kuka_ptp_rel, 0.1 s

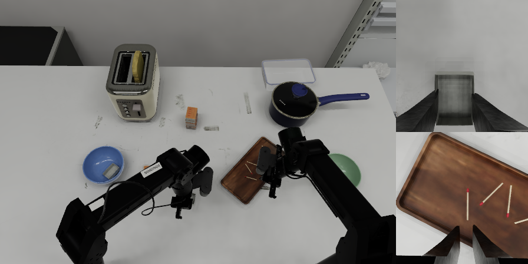R joints 12 98 72 -57 -19 -61, 312 -192 49, 10 35 -93, 96 -28 -1, 12. L joints -45 102 83 -65 5 56, 240 55 56, -5 -13 -99, -99 14 3, 33. Camera -14 23 902, 50 0 -87, 0 -100 1

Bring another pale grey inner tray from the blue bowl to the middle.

R: GRIP(11.3)
L: PTP_REL {A1 -1.26, A2 0.81, A3 -1.44, A4 2.62, A5 -0.25, A6 -2.14}
L: GRIP(31.1)
